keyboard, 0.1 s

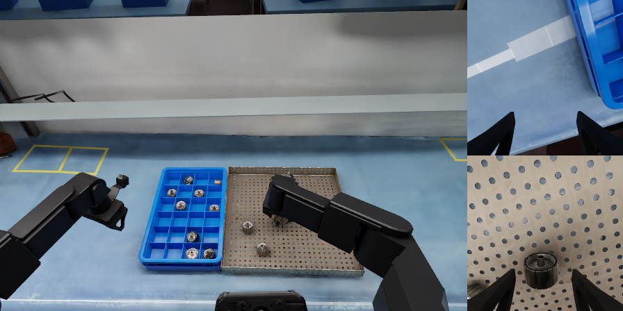R 126 798 561, 3 100 9, 94 0 -35, 53. L -367 712 488, 2 100 5, 91 0 -41, 59. Camera 843, -2 68 73, 100 3 0

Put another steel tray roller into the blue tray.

R> f5 s1
